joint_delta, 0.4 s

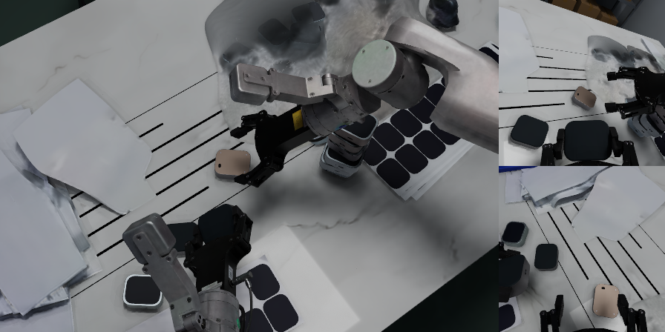R joints 45 47 -54 -88 33 34 42, 496 -116 114, 30 65 -70, 91 -41 1, 69. L joints 1 14 39 -120 -56 28 44, 412 -31 120, 78 -42 -47, -18 -86 47, 58. Camera 155 65 864, 38 -21 -90, -49 -87 0

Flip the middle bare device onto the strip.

R587400424606437643496501 L451427594602604536620459
